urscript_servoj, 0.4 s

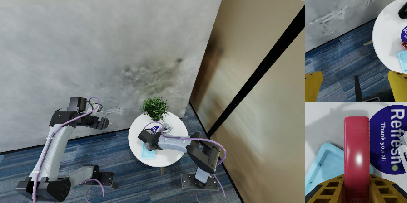R joints 60 100 58 -31 14 27, 213 -20 35, 35 13 -93, 51 -86 8, 26. L joints 1 67 77 -73 9 11, 254 286 253, 45 -15 -88, -23 -97 5, 93. Camera -110 -50 884, 64 3 -77, 3 -100 -2
servoj([1.0530, 1.7453, 1.0186, -0.5430, 0.2484, 0.4646]) # right
rq_move(185) # right
servoj([0.0121, 1.1668, 1.3485, -1.2795, 0.1606, 0.1923]) # left
rq_move(0) # left

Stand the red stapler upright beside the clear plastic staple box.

servoj([0.9236, 1.5893, 0.8959, -0.4473, 0.0472, 0.0861]) # right
rq_move(217) # right
servoj([-0.1443, 1.0682, 1.1651, -1.1095, 0.2237, 0.2133]) # left
